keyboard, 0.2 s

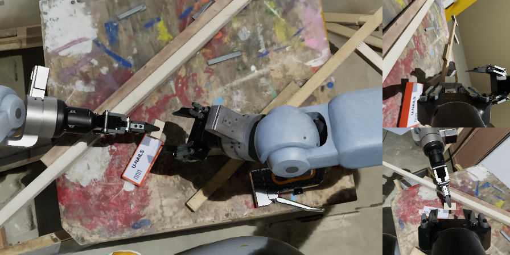R -40 1054 269, -61 75 25, 31 -6 95, 62. L -76 1093 282, 91 41 0, 40 -90 -18, 24. Camera 1211, 0 97 25, 100 0 0

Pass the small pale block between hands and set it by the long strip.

R> a2 f2 w1 x1 L> x24
